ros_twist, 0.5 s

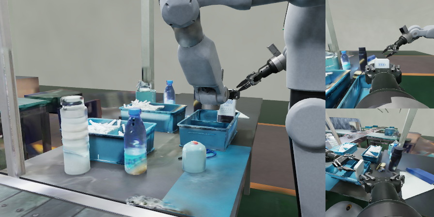R 299 -349 170, 79 19 -58, 25 -97 3, 102. L 314 -214 164, 3 -99 -15, -100 -3 0, 74. Camera 52 1022 352, 41 -89 -20, -91 -41 0

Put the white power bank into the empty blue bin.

right_twist: {linear: {x: 0.000, y: 0.000, z: 0.000}, angular: {x: 0.00, y: 0.00, z: 0.00}}
right_gripper: {position: 0.102}
left_twist: {linear: {x: 0.002, y: -0.006, z: -0.034}, angular: {x: 0.00, y: 0.00, z: 0.00}}
left_gripper: {position: 0.032}
